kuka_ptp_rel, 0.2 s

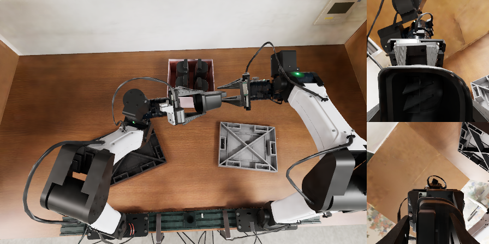R joints -2 101 80 -50 -73 67, 368 -103 257, 11 95 -28, -76 -10 -64, 33. L joints -20 105 49 66 68 30, 335 -37 267, 5 -100 7, -78 -8 -62, 61. Camera 66 22 794, 37 -1 -93, -4 -100 -1

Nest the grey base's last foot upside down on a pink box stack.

R: PTP_REL {A1 0.16, A2 -0.24, A3 -0.52, A4 1.22, A5 0.00, A6 1.08}
R: GRIP(32.4)
L: GRIP(54.3)
